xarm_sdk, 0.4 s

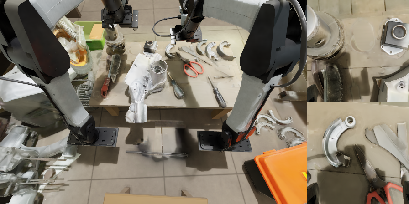R 450 -111 121, 43 5 -90, 14 -99 1, 90. L 437 160 199, 45 0 -89, 0 -100 -1, 97. Camera -89 2 551, 43 4 -90, 4 -100 -2
right.set_servo_cartesian([450.1, -111.2, 121.2, 179.5, -25.4, 8.2])
right.set_gripper_position(782)
left.set_servo_cartesian([437.3, 159.6, 199.2, -179.7, -27.0, -0.2])
left.set_gripper_position(839)

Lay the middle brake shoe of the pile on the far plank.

right.set_servo_cartesian([434.7, -138.6, 116.5, 179.6, -27.0, 0.5])
right.set_gripper_position(850)
left.set_servo_cartesian([437.3, 159.6, 199.2, -179.7, -27.1, -0.2])
left.set_gripper_position(846)
